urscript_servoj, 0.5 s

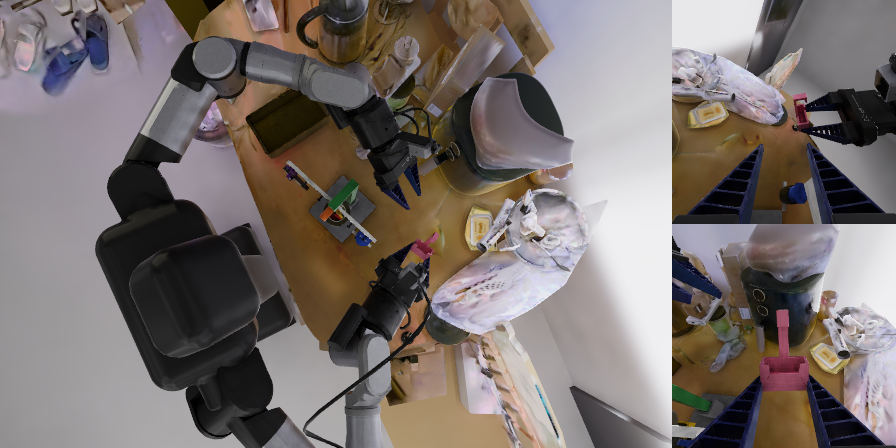R joints -50 -87 49 -138 -27 42 -20, 459 -147 310, 80 41 -45, 45 -89 -1, 46. L joints -85 57 -67 -75 -34 -48 -54, 490 -31 365, 14 -90 -40, -82 -33 46, 49. Camera 281 -58 1347, 3 5 -100, 90 -44 1
servoj([-0.8786, -1.5108, 0.8517, -2.4126, -0.4641, 0.7283, -0.3563]) # right
rq_move(142) # right
servoj([-1.4841, 1.0018, -1.1702, -1.3167, -0.5895, -0.8315, -0.9494]) # left
rq_move(134) # left

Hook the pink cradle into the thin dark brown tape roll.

servoj([-1.0269, -1.3704, 0.9021, -2.2529, -0.6266, 0.7034, -0.5653]) # right
rq_move(255) # right
servoj([-1.4940, 0.9943, -1.2150, -1.2775, -0.5623, -0.8314, -1.0788]) # left
rq_move(135) # left
